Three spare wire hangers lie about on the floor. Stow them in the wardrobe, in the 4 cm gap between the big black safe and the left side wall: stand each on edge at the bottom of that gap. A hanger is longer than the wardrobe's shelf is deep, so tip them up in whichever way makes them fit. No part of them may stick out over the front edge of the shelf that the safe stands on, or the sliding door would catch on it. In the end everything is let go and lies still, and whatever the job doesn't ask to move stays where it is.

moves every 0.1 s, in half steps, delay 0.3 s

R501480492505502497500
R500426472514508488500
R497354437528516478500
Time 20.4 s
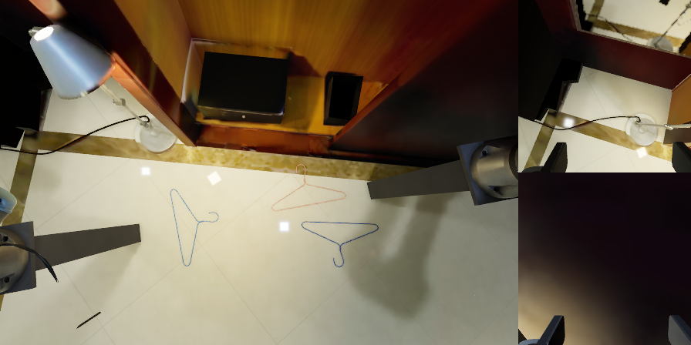C581 R666558319470548582595509530088 L311556311490587549598500520088

R483298396539524468500
R463276359546528462500
R438280335548530461500
R421310328544528462500
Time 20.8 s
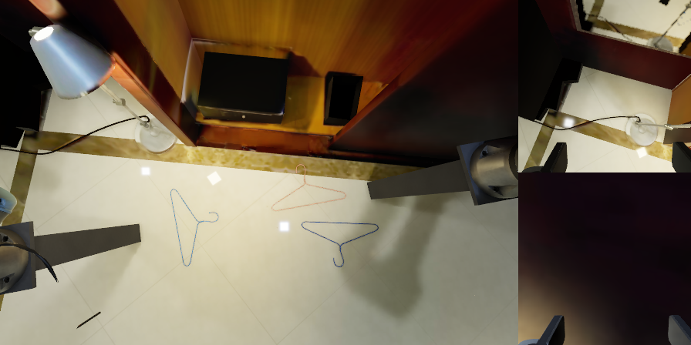C581 R666546314476543587597500526088 L311556311490587549598500520088

R420356348537524469500
R441414396523516479500
R473464451511508492500
R494492487
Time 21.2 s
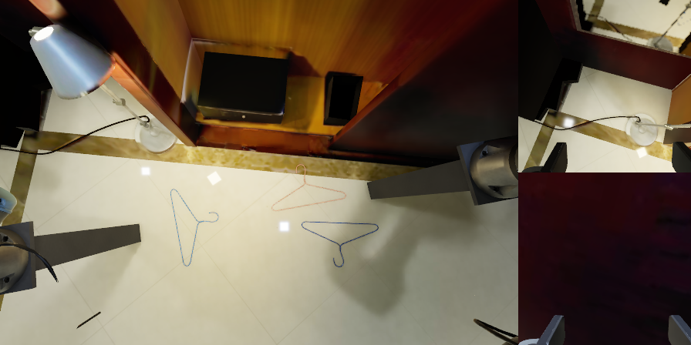C581 R657507287501518598596472504088 L311556311490587549598500520088

hold
hold
hold
R489492482503502496500 L510520498496500499500
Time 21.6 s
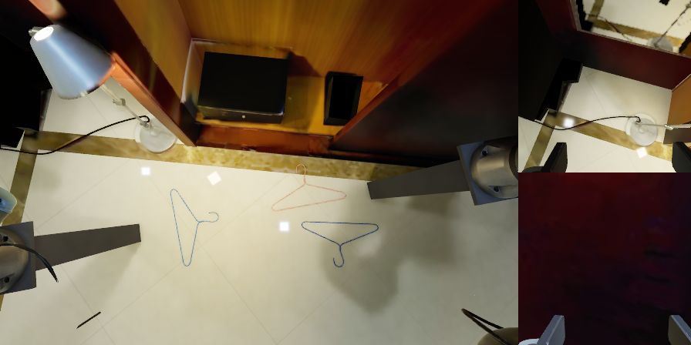C581 R650496273509507599593464494088 L311556311490587549598500520088

R477486464505506495500 L523540495490498499500
R456474431512514490500 L542572488484498500500
R440470412516518486500 L551588485480498501500
R416466386521522481500 L564614477473498504500
R403468376521524481500 L569624474471496506500
